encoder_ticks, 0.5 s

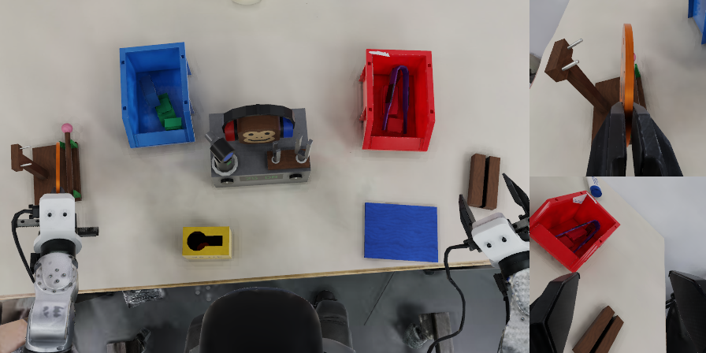R joints 23 -53 -47 -17 27 4 38, 259 -329 182, 95 17 -26, 30 -74 60, 62. L joints 11 54 30 -30 -44 43 10, 286 331 110, 88 23 -41, 8 -93 -35, 5. Camera 89 -1 922, 26 0 -97, -2 -100 0
2307,1445,1509,1853,2356,2096,2478,62,2173,2665,2388,1705,1548,2542,2159,5

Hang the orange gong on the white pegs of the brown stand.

2307,1445,1509,1853,2355,2096,2478,63,2019,2712,2427,1953,1398,2612,2038,0
